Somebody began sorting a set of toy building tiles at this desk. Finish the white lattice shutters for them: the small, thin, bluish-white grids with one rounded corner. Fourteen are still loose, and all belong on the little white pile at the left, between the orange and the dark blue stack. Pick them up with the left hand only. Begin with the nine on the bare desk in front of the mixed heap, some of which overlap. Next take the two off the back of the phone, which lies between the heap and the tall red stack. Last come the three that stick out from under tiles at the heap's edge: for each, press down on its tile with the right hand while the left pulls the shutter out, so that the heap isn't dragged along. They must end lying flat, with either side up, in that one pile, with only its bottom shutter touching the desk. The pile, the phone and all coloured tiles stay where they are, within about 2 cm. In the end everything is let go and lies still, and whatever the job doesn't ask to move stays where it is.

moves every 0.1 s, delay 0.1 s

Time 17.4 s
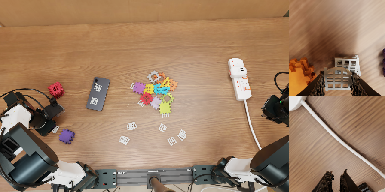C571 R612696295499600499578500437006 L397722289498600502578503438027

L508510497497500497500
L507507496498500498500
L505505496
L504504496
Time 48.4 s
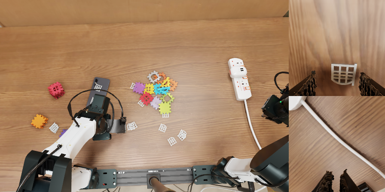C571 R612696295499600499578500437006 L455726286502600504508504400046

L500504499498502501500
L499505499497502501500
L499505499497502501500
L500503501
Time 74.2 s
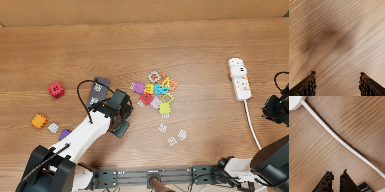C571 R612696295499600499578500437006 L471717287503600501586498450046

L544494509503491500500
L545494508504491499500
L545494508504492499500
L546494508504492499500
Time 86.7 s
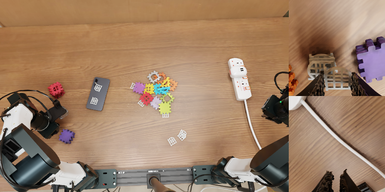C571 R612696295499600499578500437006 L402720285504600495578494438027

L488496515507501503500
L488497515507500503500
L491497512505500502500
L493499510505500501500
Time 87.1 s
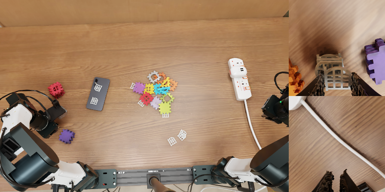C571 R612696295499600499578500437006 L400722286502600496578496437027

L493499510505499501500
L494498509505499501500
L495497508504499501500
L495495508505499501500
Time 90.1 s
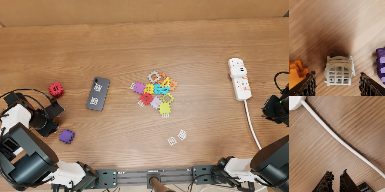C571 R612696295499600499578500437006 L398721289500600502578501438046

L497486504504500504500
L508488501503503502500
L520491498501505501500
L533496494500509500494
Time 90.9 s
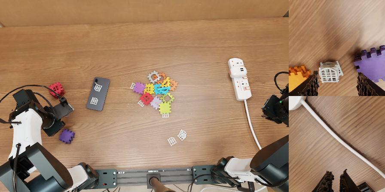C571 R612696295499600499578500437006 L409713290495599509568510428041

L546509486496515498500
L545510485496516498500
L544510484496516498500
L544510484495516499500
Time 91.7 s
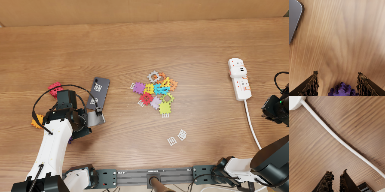C571 R612696295499600499578500437006 L438713288500599510532510406041

L539510483495516501500
L538510483495516501500
L537510483495516502500
L536510482495516502500
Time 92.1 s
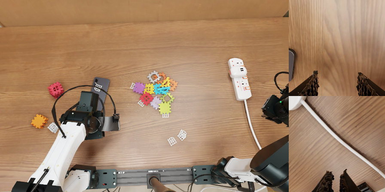C571 R612696295499600499578500437006 L453713287503599510509510401041

L534510483495516503500
L533510485495516503500
L534510488496516504500
L535507492498516503500
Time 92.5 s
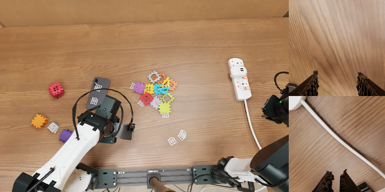C571 R612696295499600499578500437006 L466714283505600506485507401041

L537504497500516502500
L538503499500516502500
L539503498500517503500
L539504498500517503500
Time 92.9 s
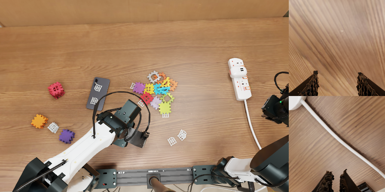C571 R612696295499600499578500437006 L479714280505600504464505407041

L539504498500517502500
L538505498500517502500
L539505497501518502500
L540505497501518502500
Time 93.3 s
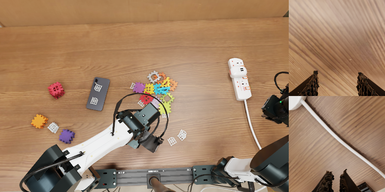C571 R612696295499600499578500437006 L493714280505600503446505416041

L540506497501518502500
L540506497500518502500
L540507496500518503500
L540509495500517503500
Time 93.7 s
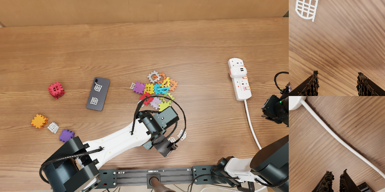C571 R612696295499600499578500437006 L507713279507600502431506428041

L537512494500516503500
L522512495499511504500
L519514496499509504500
L519515496499508503500
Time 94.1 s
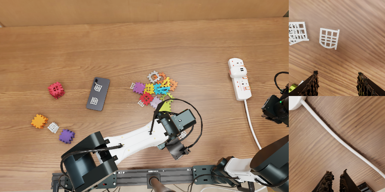C571 R612696295499600499578500437006 L519714278507600502421507439041

L520517495499508503500
L514516495499506503500
L512516497500505503500
L511516497500504502500
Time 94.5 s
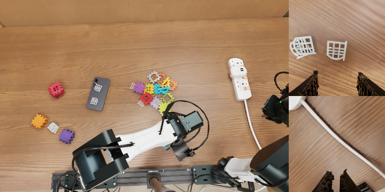C571 R612696295499600499578500437006 L524716277506600501418505444041

L510517498500504502500
L508517498500504502500
L507517498500503502500
L506518498500503503500
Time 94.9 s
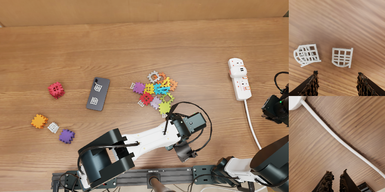C571 R612696295499600499578500437006 L527719277506600501416506446041

L504518498500502503500
L503517499
L501514499
L500513499
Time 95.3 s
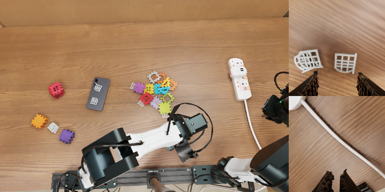C571 R612696295499600499578500437006 L528721277506600501415506447041

L500512499
L500512498
L500512498
L500512498
L499510499
L499505501
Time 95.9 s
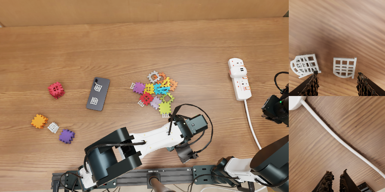C571 R612696295499600499578500437006 L528723276505600500415504448041

L500502501
hold
hold
hold
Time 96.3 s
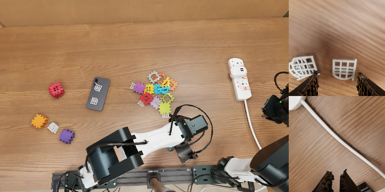C571 R612696295499600499578500437006 L528724277504600501415504448041

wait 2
L499504500499501501500
L498507499
L497509499499502502500
L496508498498502502500
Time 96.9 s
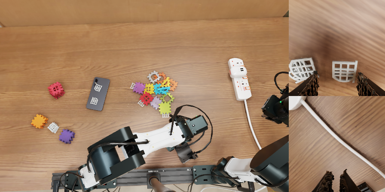C571 R612696295499600499578500437006 L528725277503600501414503449041

L496507498498501502500
L496507498498501502500
L495507498498500503500
L496506498
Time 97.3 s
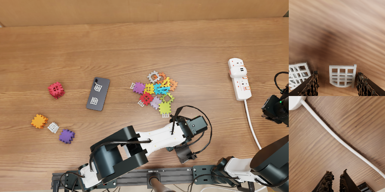C571 R612696295499600499578500437006 L527727276501600500413501450041

L497503499
L497502499
L497502499
L497502499
L497502499
L497502499
L497502499
L498502499
L498502499
L498502499
L498502499
L498502499
L498502498
L499502498499500500482
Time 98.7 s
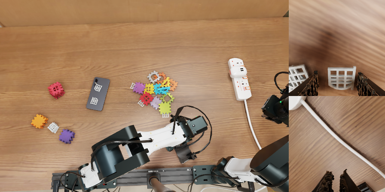C571 R612696295499600499578500437006 L527728276500600499413500450041

L498502498499500500482
L499502499500500500492
hold
hold
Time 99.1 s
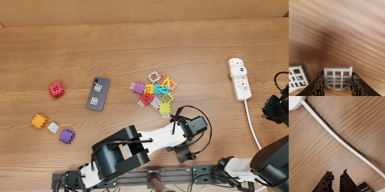C571 R612696295499600499578500437006 L527728276499600499413499450027

hold
L499502500500500500506
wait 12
L502496500501500498500
L504489501502500496500
L506483503503500494500
L508476504503500492500
L500470508503498493500
L493463512503497494500
L483462519503495495500
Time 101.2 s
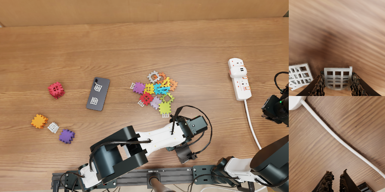C571 R612696295499600499578500437006 L528726277503600500414502450027

L474466525502492497500
L468473527502490497500
L466477527502490498500
L465480525502489498500
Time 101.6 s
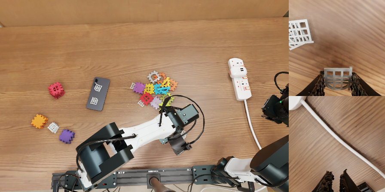C571 R612696295499600499578500437006 L520720284504600500419503442027

L465482525502489498500
L463483524502488498500
L463484523502487498500
L462484521503486498500
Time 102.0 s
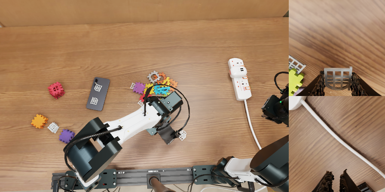C571 R612696295499600499578500437006 L508719292503600500428502431027

L462485520503485498500
L461485519503484498500
L461486519503483498500
L461486518503482498500
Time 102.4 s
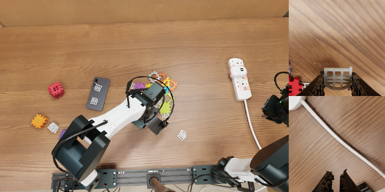C571 R612696295499600499578500437006 L494718298502600500441501419027

L461486517503481499500
L460486516503480499500
L459486514503479499500
L458487512503478499500
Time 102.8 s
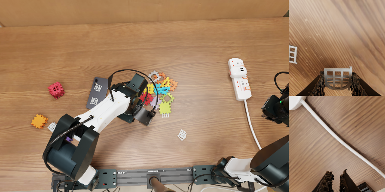C571 R612696295499600499578500437006 L481718303502600500458501409027

L458487511503477499500
L457487508503476500500
L457487507503476500500
L457487505503476500500
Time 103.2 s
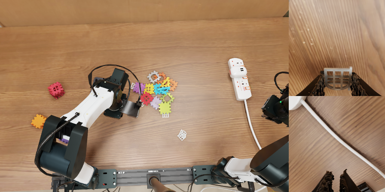C571 R612696295499600499578500437006 L468718307502600500480500402027

L456487504502476500500
L456488501502476500500
L456488499502476500500
L457488497503476501500
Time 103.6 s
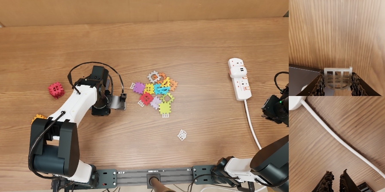C571 R612696295499600499578500437006 L453718308501600500506500400027

L458488496503476501500
L458488494502477501500
L457488492502477501500
L457488490502478501500
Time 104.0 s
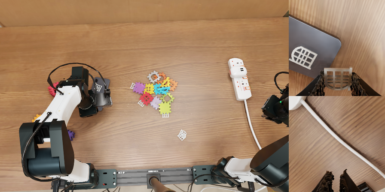C571 R612696295499600499578500437006 L439718307501600499530499405027

L458488489503479501500
L458488486502480501500
L459488485502480501500
L460488484502481501500
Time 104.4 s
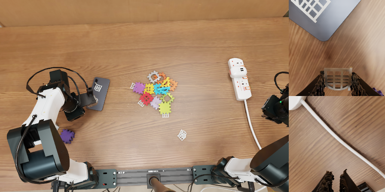C571 R612696295499600499578500437006 L425718303502600499551498414027

L461488483503482501500
L462488482502484502500
L462488481502485502500
L465490482502488502500
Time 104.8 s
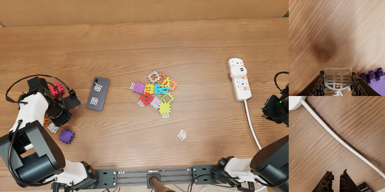C571 R612696295499600499578500437006 L412718297502600499567497426027

L468491484502491502500
L474491488502494502500
L478494490502495502500
L482496493502497502500
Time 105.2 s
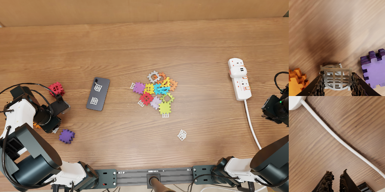C571 R612696295499600499578500437006 L403718291503600499576497435027

L484498494501497502500
L487497496
L491499498
L493500500
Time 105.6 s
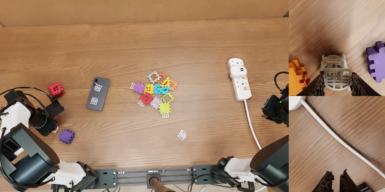C571 R612696295499600499578500437006 L400719288503600499578497437027

L496502500
L498502498
L499502496
L499503496
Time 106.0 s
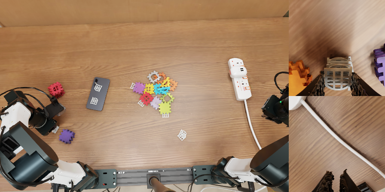C571 R612696295499600499578500437006 L399721289502600500578498437027

L499501496
L499499496
L498497497
L498497497
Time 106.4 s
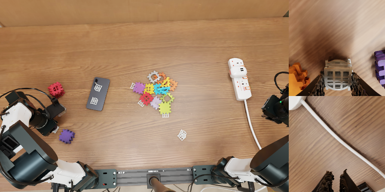C571 R612696295499600499578500437006 L399722289502600499578498437027

L498497497
L498496497
L498496497
L498496498
L498496499
L498496500
